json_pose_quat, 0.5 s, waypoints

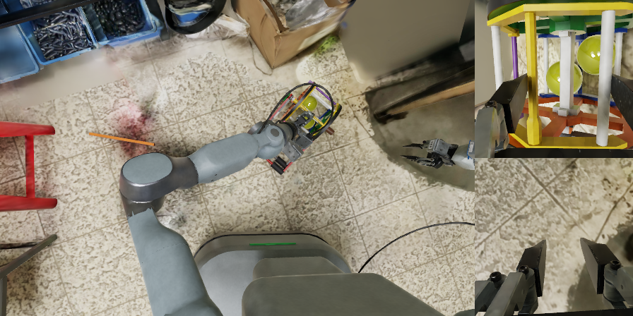R 354 -470 233, 14 40 -91, 94 -34 0, 33. L 473 -140 168, 35 -65 -68, -54 45 -71, 68. Camera 293 200 1105, 5 -9 -100, -1 -100 9
{"right": {"position": [0.354, -0.470, 0.233], "rotation": [0.125, -0.798, -0.562, -0.178], "gripper": 0.033}, "left": {"position": [0.473, -0.140, 0.168], "rotation": [0.044, -0.340, 0.851, -0.399], "gripper": 0.068}}

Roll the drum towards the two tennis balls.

{"right": {"gripper": 0.034}, "left": {"position": [0.469, -0.136, 0.162], "rotation": [0.041, -0.343, 0.853, -0.392], "gripper": 0.026}}
